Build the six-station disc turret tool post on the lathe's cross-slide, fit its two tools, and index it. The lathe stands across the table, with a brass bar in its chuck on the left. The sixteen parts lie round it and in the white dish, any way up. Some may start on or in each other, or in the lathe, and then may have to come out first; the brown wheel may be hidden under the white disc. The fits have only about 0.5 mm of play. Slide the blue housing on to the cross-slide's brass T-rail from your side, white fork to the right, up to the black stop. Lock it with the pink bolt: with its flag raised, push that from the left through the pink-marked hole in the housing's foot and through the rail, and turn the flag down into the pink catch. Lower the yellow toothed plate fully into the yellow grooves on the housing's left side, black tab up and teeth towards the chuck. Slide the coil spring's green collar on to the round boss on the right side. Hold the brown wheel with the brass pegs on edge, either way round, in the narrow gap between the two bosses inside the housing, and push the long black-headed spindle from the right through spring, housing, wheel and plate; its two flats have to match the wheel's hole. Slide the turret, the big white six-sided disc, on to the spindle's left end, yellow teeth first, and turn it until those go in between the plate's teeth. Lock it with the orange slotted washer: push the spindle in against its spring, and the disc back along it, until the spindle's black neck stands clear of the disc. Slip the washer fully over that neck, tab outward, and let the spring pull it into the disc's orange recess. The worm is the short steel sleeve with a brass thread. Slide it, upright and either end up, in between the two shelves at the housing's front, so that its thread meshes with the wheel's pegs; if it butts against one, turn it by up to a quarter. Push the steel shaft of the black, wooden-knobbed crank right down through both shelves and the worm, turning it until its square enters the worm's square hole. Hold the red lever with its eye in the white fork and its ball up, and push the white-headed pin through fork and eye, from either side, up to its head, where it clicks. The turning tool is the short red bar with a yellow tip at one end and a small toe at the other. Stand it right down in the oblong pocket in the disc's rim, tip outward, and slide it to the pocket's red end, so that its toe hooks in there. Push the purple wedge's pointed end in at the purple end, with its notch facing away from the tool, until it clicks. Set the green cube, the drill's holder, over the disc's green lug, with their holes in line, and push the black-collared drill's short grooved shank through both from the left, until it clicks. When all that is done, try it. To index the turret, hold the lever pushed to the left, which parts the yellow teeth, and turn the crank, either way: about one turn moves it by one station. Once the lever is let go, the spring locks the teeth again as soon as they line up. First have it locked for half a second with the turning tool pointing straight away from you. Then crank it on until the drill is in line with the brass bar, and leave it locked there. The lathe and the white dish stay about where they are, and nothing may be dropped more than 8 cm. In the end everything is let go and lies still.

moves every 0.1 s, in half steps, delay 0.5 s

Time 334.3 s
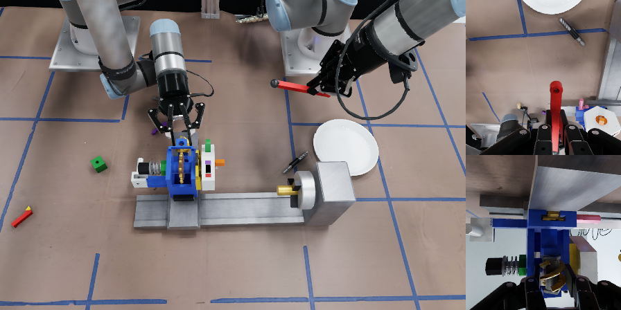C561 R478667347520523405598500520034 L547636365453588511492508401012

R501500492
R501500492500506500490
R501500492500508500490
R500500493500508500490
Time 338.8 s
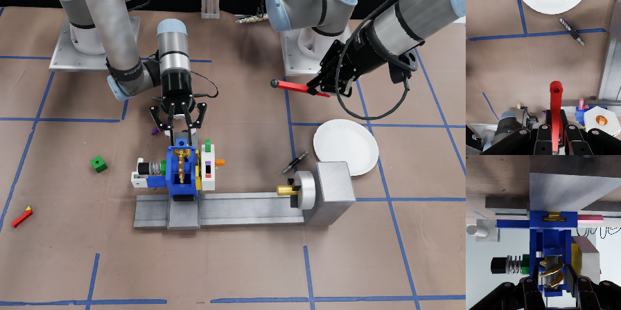C561 R478667349513522403599500513037 L547636365453588511492508401012

R480468513540524464500
R482470509537522466500 L490502493498494501490
R483472508534520469500 L479506489494488502490
R485476507529518472500 L468508484490484503490
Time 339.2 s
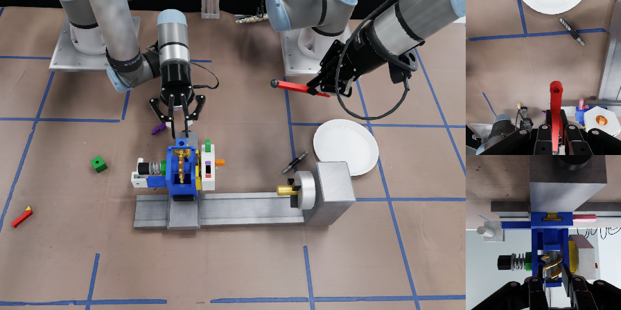C561 R477666354511526404599495510027 L547636365453588511492508401012

R486480505525516476500 L461508485487482503490
R488480504524514479500 L457510483486480501490
R488482504524514479500 L457510483484480502490
R488480504524514479500 L454510483484480502490
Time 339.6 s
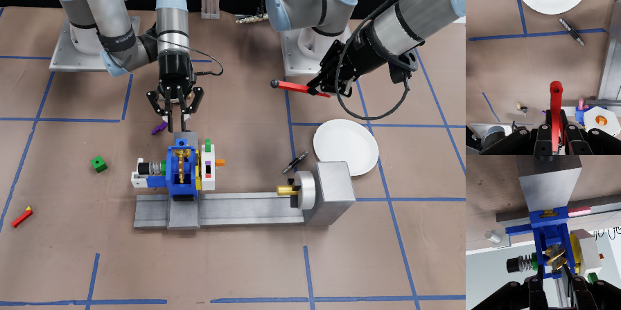C561 R475662355507540409598480499027 L547636365453588510493508401012

R488482504523514480500 L457510483484480502490
R490480503523514480500 L454510483485480504490
R490480503521514479500 L454510483485480504490
R490480503523514477500 L454510483485480504490
